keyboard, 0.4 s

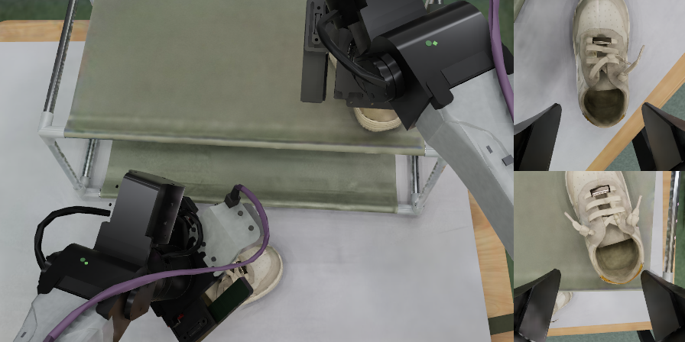R 105 603 390, 6 78 63, 100 -1 -9, 87. L -93 780 215, 42 86 29, 56 0 -83, 86. Camera 864, -2 90 43, 100 2 0

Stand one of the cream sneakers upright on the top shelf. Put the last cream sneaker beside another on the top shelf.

R> d12 f4 w1 q9 x1 L> r1
